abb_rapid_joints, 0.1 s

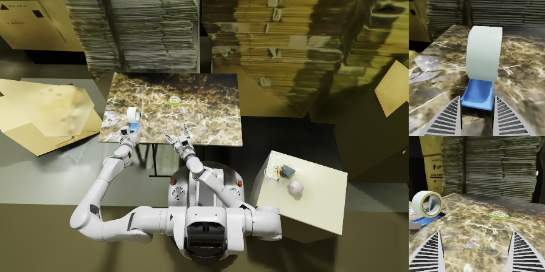R joints -79 -4 -47 -112 14 -37 -26, 571 196 86, 86 45 -25, 46 -89 0, 118. L joints 104 68 -8 -111 -83 27 29, 602 466 21, 81 13 -57, 16 -99 1, 54. Camera -140 5 1311, 48 1 -88, 2 -100 0
T_ROB_R: MoveAbsJ [-78.7,-3.5,-47.3,-112.4,14.1,-36.7,-26.1], vmax, fine, tool0;
T_ROB_R: g_MoveTo 118.0;
T_ROB_L: MoveAbsJ [104.0,68.4,-7.9,-111.4,-83.0,26.5,29.3], vmax, fine, tool0;
T_ROB_L: g_MoveTo 53.9;

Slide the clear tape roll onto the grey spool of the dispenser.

T_ROB_R: g_MoveTo 120.0;
T_ROB_L: MoveAbsJ [102.4,66.4,-7.1,-110.9,-81.7,27.2,30.3], vmax, fine, tool0;
T_ROB_L: g_MoveTo 34.1;
